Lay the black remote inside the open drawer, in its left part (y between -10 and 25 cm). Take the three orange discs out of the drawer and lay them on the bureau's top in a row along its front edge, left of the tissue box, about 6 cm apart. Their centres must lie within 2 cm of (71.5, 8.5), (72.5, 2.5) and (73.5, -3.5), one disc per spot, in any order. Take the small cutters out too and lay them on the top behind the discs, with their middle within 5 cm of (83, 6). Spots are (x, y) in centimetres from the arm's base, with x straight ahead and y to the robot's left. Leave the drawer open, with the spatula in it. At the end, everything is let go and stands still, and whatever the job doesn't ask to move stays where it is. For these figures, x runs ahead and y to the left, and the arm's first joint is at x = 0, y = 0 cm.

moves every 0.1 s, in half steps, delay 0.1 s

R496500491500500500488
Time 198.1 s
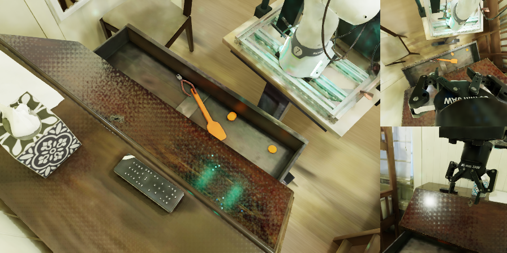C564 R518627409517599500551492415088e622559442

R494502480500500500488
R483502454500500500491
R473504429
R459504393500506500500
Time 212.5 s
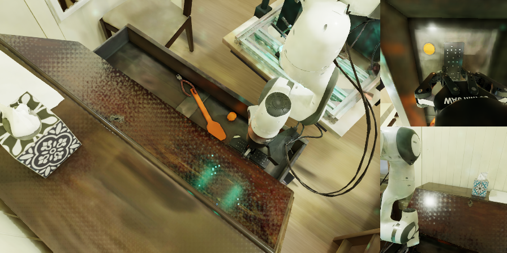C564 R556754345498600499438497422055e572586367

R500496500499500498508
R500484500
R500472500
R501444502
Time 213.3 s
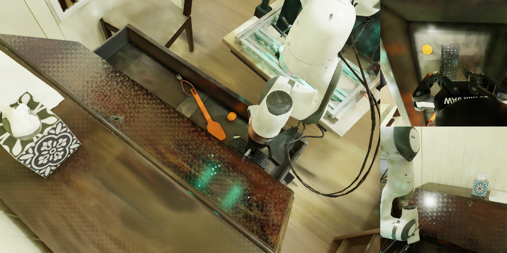C564 R555748342497600497439496421066e574581371

R524306532504438488500
R531312539502428489500
R535326549503424491500
R562382555503420493500
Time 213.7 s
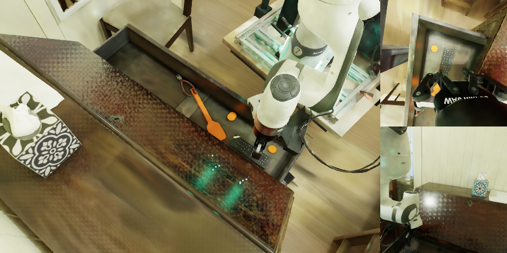C564 R558726340505600496463499407066e581565391

R586434555504420492500
R589508553504420492500
R580566550505420489500
R561604543505428489500
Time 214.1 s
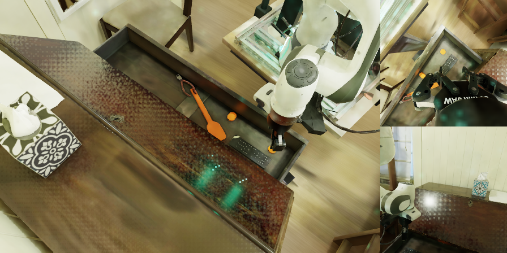C564 R569717343509600500501500400066e591559401

R546628532502434489500
R533630524502452492500
R524626518502466492500
R514606510501478494500
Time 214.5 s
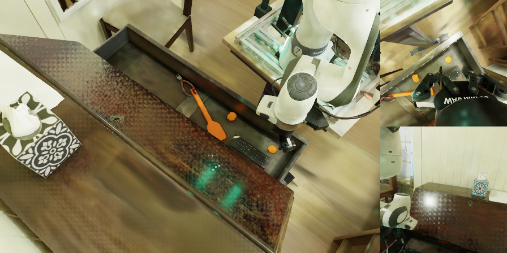C564 R576733348512599504529500404066e582566389

R508590504501486497500
R501566502500490500500
R498548501500492500500
R496526501500492500500
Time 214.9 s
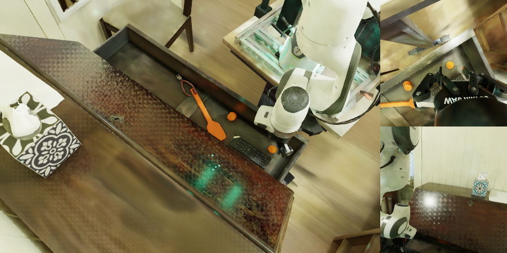C564 R579746348514599505534500406066e574576376

R494510502500494500500
R492498503498494501500
R491494504498494501500
R492492506498494501500
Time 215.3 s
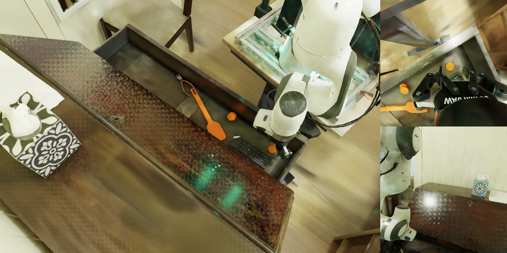C564 R579749348514599505534500406066e572579373

R492492506498494501500
R495492506
R496492505
R499492506
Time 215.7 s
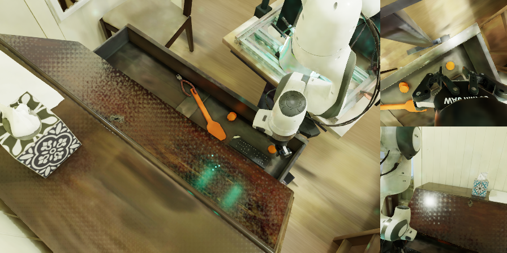C564 R578749348514599505536500407066e572579373

R499492506
R499492506
R499492506
R499494503
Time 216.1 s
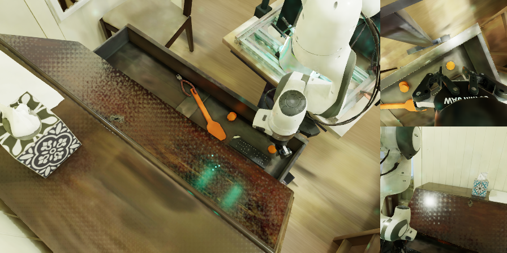C564 R578749348514599505537500407066e572579373

R499496503
hold
hold
hold
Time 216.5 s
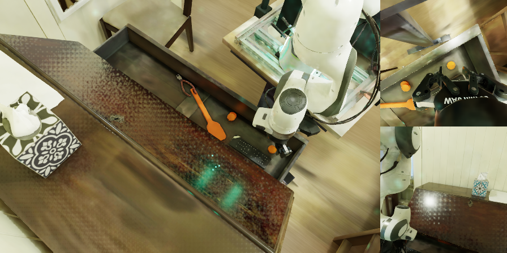C564 R578748349513599505536500407066e573578374

hold
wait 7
R503510498500500500480
R504516499500500500480
R506528498500500500483
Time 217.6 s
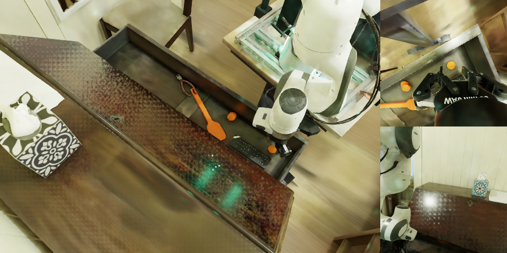C564 R578748349513599505536500407058e572579374

R507538500500500500494
R508542497
R507546496
R503542493
